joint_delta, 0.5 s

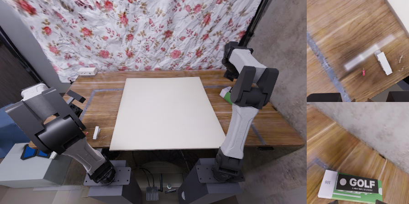R joints -14 122 117 -53 44 24, 444 -468 176, 20 -77 -61, -81 -48 33, 65. L joints 47 89 69 -65 18 78, 200 446 100, 28 -14 -95, -53 -85 -3, 21. Camera -149 37 634, 69 0 -72, -2 -100 -2

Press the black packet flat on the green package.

done
